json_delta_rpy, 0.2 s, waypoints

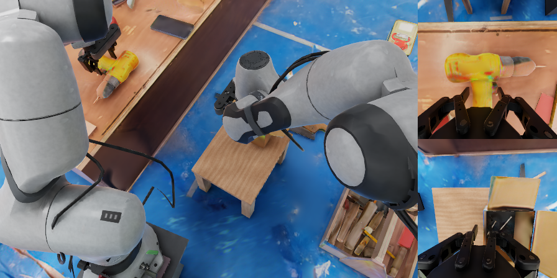R 460 144 272, -1 0 -100, 98 -18 -1, 33. L 503 680 362, 2 -1 -100, -99 16 -2, 76. Camera -4 3 1184, 39 25 -89, 38 -92 -9

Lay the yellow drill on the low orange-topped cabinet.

{"right": {"position": {"x": 3.5, "y": 1.2, "z": -1.1}, "rotation": {"roll": -0.4, "pitch": -0.6, "yaw": -0.4}, "grip": 0.00}, "left": {"position": {"x": 0.9, "y": 4.5, "z": -8.1}, "rotation": {"roll": 0.7, "pitch": 1.0, "yaw": 0.6}, "grip": 1.00}}
